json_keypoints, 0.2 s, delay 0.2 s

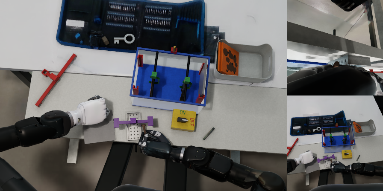R 336 45 20, 64 50 -59, -62 78 -2, 7, tips -33 93 166, -35 127 175, -33 94 115, -52 95 112, -70 99 108. L 383 232 30, 40 13 -91, 26 -97 -2, 49, tips 3 84 165, 5 153 179, 14 99 111, 32 102 111, 50 107 111. Camera 145 10 1279, 25 5 -97, 20 -98 0
{"right": {"points": [259.5, -14.4, 90.6, 344.9, 34.4, 20.5, 328.0, 55.7, 20.1], "thumb": [-32.7, 92.8, 165.8], "index": [-35.0, 127.3, 175.4], "middle": [-33.2, 93.6, 115.2], "ring": [-51.9, 94.6, 112.5], "little": [-70.2, 98.5, 108.4]}, "left": {"points": [334.3, 217.0, 139.2, 391.5, 199.2, 29.7, 373.7, 265.7, 31.2], "thumb": [3.2, 84.5, 165.4], "index": [5.1, 152.8, 178.8], "middle": [13.6, 99.2, 111.5], "ring": [32.1, 102.4, 110.9], "little": [49.6, 107.1, 110.5]}}

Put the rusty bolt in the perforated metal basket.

{"right": {"points": [261.8, -12.2, 94.6, 351.9, 33.3, 26.7, 326.9, 64.8, 26.6], "thumb": [-32.7, 92.3, 166.0]}, "left": {"points": [335.6, 216.8, 142.0, 395.0, 193.7, 33.5, 375.8, 267.1, 33.9], "thumb": [3.2, 85.1, 165.2], "index": [5.1, 152.7, 178.8]}}
